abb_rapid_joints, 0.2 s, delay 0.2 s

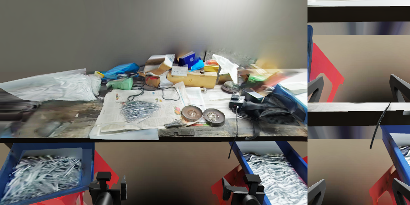R joints 32 -3 -3 126 -3 -26 1, 437 -249 -21, 93 -1 -37, -1 -100 0, 89. L joints -31 3 2 -125 3 27 0, 443 243 -28, 92 1 -39, 0 -100 0, 89. Torso joints -555. Base. Camera 159 61 605, 77 2 -63, 2 -100 -2
T_ROB_R: MoveAbsJ [32.0,-2.5,-3.3,126.2,-3.2,-26.3,0.6], vmax, fine, tool0;
T_ROB_R: g_MoveTo 89.3;
T_ROB_L: MoveAbsJ [-31.0,2.7,2.4,-125.3,3.2,27.3,0.2], vmax, fine, tool0;
T_ROB_L: g_MoveTo 89.0;
Set_torso [-555.0];
Set_base [0.0,0.0,0.0];

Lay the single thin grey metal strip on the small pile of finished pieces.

T_ROB_R: g_MoveTo 90.0;
Set_base [19.4,0.0,0.0];
